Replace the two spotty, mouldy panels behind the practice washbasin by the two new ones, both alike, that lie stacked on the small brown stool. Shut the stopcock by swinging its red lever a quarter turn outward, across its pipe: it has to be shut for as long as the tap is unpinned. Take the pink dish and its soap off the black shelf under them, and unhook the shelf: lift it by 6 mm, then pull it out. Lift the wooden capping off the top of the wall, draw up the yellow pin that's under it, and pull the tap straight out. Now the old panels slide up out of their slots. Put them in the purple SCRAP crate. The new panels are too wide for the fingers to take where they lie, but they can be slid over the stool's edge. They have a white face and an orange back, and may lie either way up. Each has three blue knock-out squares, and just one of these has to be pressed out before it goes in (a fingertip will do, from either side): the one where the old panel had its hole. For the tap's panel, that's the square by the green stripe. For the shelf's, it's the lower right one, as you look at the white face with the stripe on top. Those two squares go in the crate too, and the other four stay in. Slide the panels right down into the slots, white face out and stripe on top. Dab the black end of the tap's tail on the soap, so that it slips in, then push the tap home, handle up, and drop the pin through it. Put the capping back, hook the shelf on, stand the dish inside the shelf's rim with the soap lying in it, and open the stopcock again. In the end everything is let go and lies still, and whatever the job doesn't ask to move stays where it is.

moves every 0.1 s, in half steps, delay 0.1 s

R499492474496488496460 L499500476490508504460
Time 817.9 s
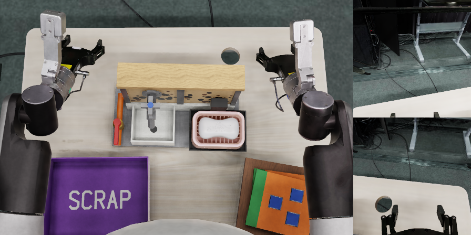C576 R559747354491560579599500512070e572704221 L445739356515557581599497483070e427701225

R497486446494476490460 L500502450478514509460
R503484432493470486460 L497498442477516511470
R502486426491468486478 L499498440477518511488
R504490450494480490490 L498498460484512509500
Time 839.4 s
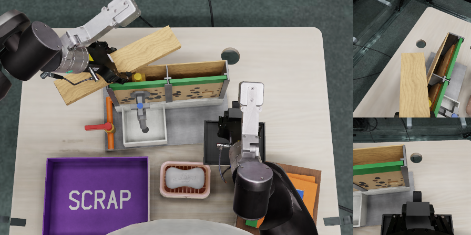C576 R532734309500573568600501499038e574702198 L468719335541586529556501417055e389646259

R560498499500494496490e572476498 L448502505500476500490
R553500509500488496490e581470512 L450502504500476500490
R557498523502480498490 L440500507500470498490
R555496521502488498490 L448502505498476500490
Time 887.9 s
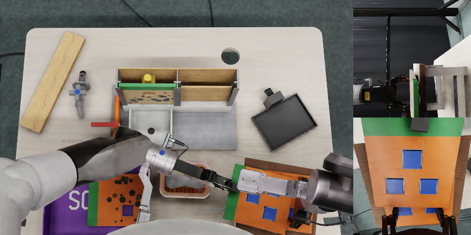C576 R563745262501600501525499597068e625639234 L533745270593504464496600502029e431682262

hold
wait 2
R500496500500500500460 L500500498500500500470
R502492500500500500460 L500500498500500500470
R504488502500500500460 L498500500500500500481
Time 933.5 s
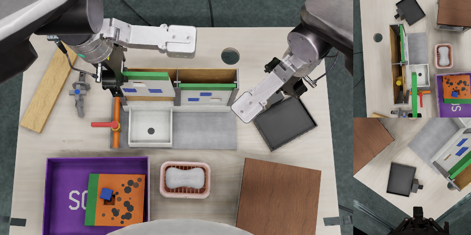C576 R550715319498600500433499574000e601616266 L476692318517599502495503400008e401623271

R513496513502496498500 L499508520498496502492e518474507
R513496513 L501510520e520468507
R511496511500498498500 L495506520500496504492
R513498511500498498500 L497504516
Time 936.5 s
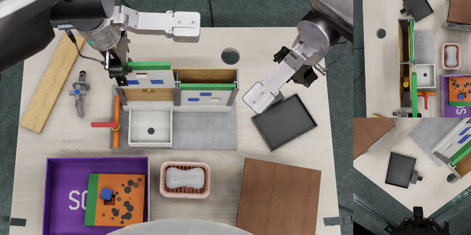C576 R555713323500600501430499572000e600616266 L476699324515599500499501400008e411614275

L506514500500498508492
L514528499501498514492
L512548499501500512492
L508558500500500506492
L502564500
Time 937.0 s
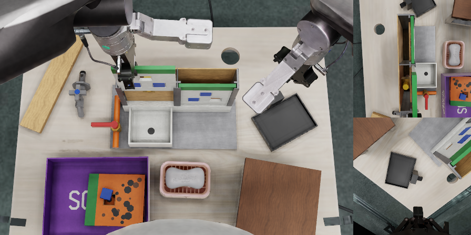C576 R555713323500600501430499572000e600616266 L478707324508600501500501400008e415617277

L500566500
L498566500
L498558500
L498542500
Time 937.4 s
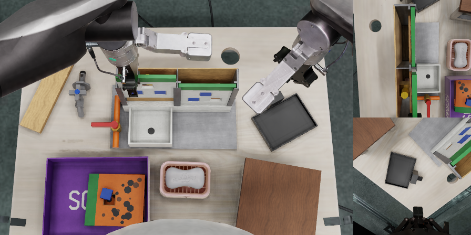C576 R555713323500600501430499572000e600616266 L478718324508600501500501400008e416623279

L500534500
L500530500
L500528500
L500524500
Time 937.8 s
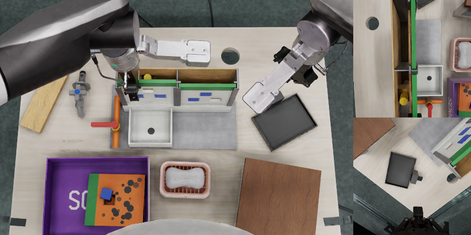C576 R555713323500600501430499572000e600616266 L478725324508600501500501400008e417627280

L500520500
L500514500
L500514500
L500516500
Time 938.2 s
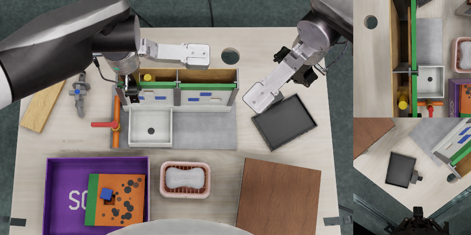C576 R555713323500600501430499572000e600616266 L478728324508600501500501400008e417629280

L500518500
L500514500
L500508500
hold
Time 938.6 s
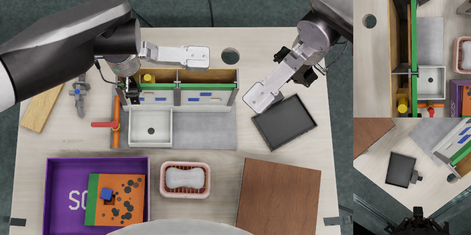C576 R555713323500600501430499572000e600616266 L478730324508600501500501400008e418630280

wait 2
R500500500500498498527 L500502500500502500526
R500500500500498498527 L500500500500502500526
R498500500500500500521 L500500498500500500522
R498502500500500500505 L500500498498500500506
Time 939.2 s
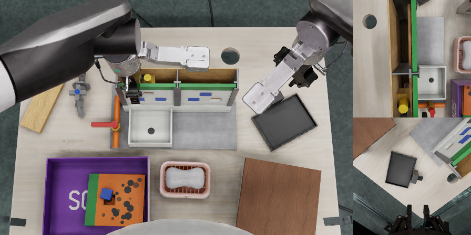C576 R555713323500600501430500571025e600615266 L478730325508600501499501400032e418630280

L500472498
L500444498
L478440497504486498500
L456452494508472494500
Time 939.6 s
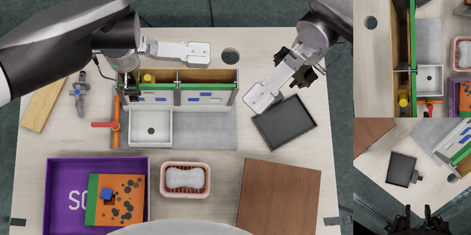C576 R555713323500600501430500571026e599615267 L477722324508600502503502400033e414628278

R472500503500492500500 L441476489508466490500
R446500507502484500500 L439492487508466490500
R428500507504478500500 L447502485506470492500
R426500508504478498500 L457502486504474492500
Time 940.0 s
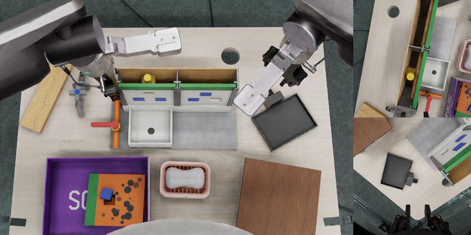C576 R546713324501600502424499565026e595615270 L465719323512599511526508404033e400629271

R426500506502478498500 L461502488504476492500
R426500506502476500500 L459502488504476492500e458506462
R426502508504476500500 L461502486504476492500e460502462
R426502508504478498500e439490525 L457502490506476494500
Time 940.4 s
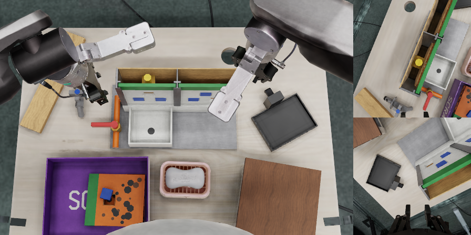C576 R532713326501600505414499551026e585615275 L457720322515597518543510410033e390633262

R432502505502480498500e441490521 L455508490506472492500
R442498507502482498500 L453514488506468492500
R444500507502484500500 L455522486506464492500
R442504505502484500500 L463528486506464490500e472512457
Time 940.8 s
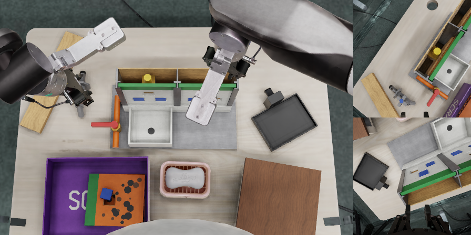C576 R519714327502600506408499540026e575614279 L448722321515595527563512423033e383637254

R442506503502482500500 L469538487508466490500e478508465
R444506503502482500500 L470540491508466492500
R444506503502484500500e450500508 L479550489506466490500
R442508503504484500500e448500507 L486554493506466490500
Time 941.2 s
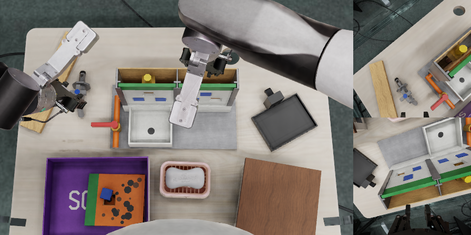C576 R508715328501600508404498529026e566616281 L442730321513592538581512443033e380642248

R446508503504482498500 L492562490506466490500
R446508503502482498500 L492564494506466490500
R444510501502484498500 L496566492506466490500
R442512501502484500500 L496566492506466492500
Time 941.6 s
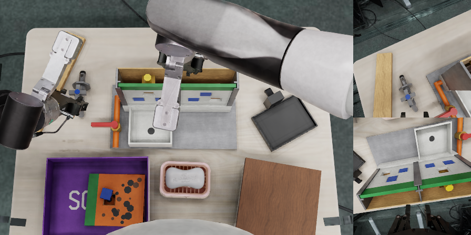C576 R498717329501599511401500517026e557617282 L440741322509588547594508467033e380648246

R448512501502484500500 L500564490504470492500
R456510500502488500500 L500554492504476492500
R464506500500490500500e478526503 L500542494502480494500
R478504499500494500500e492524504 L500526494500488496500
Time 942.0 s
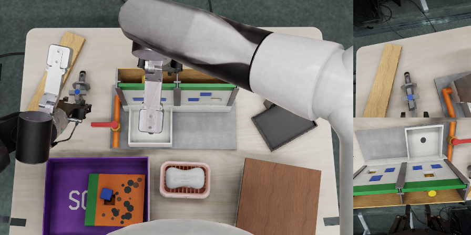C576 R489718330501599512400500507026e550620283 L439752321504586551599504486033e382654247

R482506497498496500500 L502518498502492496500
R482504499500494500500 L500518500502490496500
R480502499 L502520498502490498500
R484502499500496500500 L502518498502490498500e506522496
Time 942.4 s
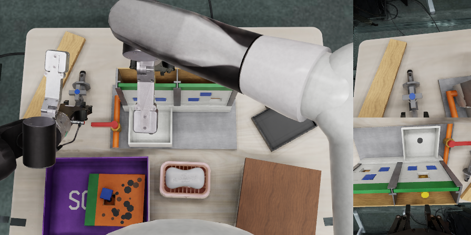C576 R486719329501599512400500504026e547623283 L439755322502585553600503493033e384657247

R484502499500496500500 L502516496500492496500e506520494
R486502501500496500500 L500516498500492496500
R486502499500494500500e496516502 L502516498502492498500
R488502499e500518502 L504512498502494498500
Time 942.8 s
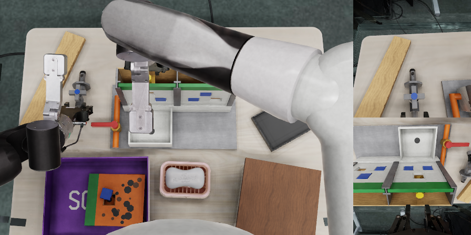C576 R483719330501599513400501501026e545624283 L438759322500584554600501499033e385660246

R494504496 L504506498
hold
hold
hold
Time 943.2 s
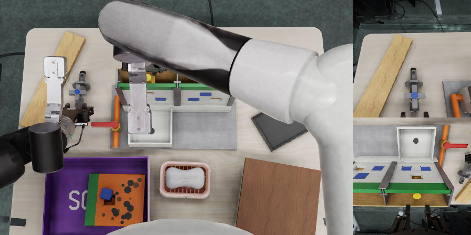C576 R482720329500599513400500500026e545626283 L438759321499584555600501500033e386661247

R500516500 L502518508
R500530500 L501534516
R500528498 L501530512
R500526498 L500520506
R498526500 L500514504
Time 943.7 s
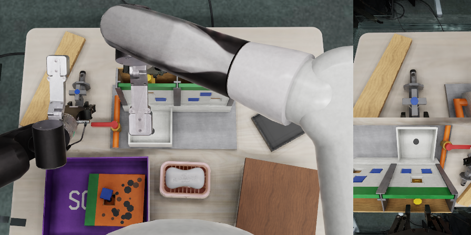C576 R482724330500599513400500500026e545629283 L439764324500584555600500500033e388663248

R498526498e502526502 L498510504
R500520498e506526502 L500508502
R498518496 L500508502
R500516500 L500508502
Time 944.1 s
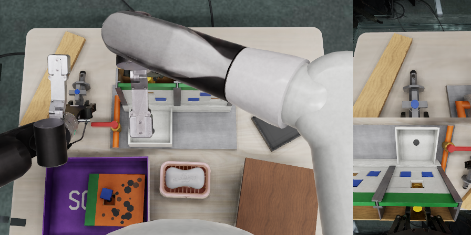C576 R483729330501599513400500500026e544633284 L439766325500584555600500500033e389664249

R498514498 L500508502
R500516498 L500508502
R500512500 L500506500
R500506498
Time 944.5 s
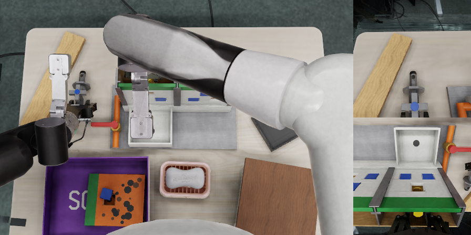C576 R483732330500599512400500501026e544635284 L439767326500584555600500500033e390665249

Re504508500
Re504508500
hold
hold
